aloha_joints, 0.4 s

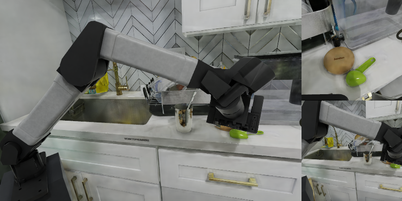R joints -38 140 117 -24 -42 -35, 526 -290 297, 81 21 -55, 25 -97 0, 74. Camera 99 -477 543, 54 78 -32, 80 -59 -8
[-0.660, 2.446, 2.045, -0.425, -0.726, -0.618, 1.00]

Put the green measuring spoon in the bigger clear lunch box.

[-0.669, 2.529, 2.209, -0.526, -0.752, -0.670, 0.99]
